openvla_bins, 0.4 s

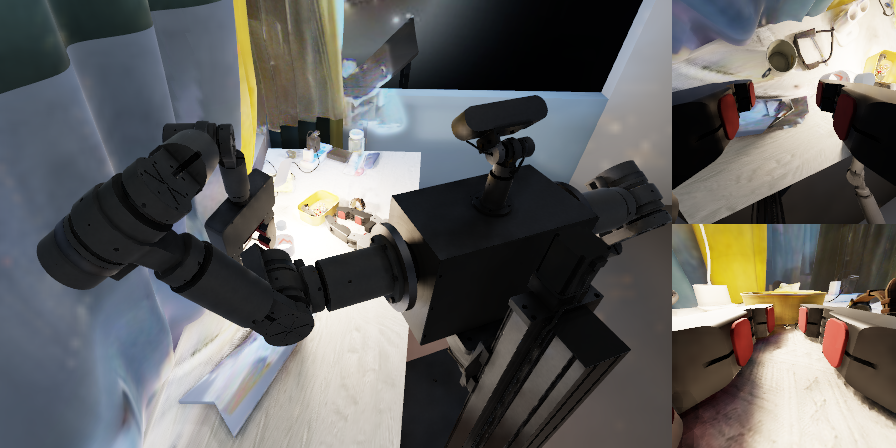R -6 -29 1489, -75 -39 53, 66 -49 57, 51. L -221 96 1044, -8 52 85, 53 -70 48, 106. Camera 981, 0 -75 -66

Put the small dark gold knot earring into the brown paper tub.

127 128 128 127 127 129 132 128 128 128 128 128 128 255
